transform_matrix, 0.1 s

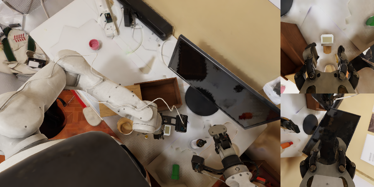R 469 -98 240, 38 81 -45, 5 47 88, 43. L 348 29 63, 24 -25 -94, -71 -71 1, 65. Camera 200 -2 1041, 17 22 -96, 79 -61 0
right matrix: -0.925 0.047 0.377 0.469 0.354 0.469 0.809 -0.098 -0.138 0.882 -0.451 0.240; gripper: 0.043
left matrix: 0.667 -0.706 0.237 0.348 -0.662 -0.708 -0.245 0.029 0.341 0.007 -0.940 0.063; gripper: 0.065

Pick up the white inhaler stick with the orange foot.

right matrix: -0.902 0.149 0.405 0.469 0.427 0.442 0.789 -0.106 -0.062 0.885 -0.462 0.230; gripper: 0.044
left matrix: 0.669 -0.704 0.239 0.349 -0.660 -0.710 -0.245 0.030 0.342 0.006 -0.940 0.064
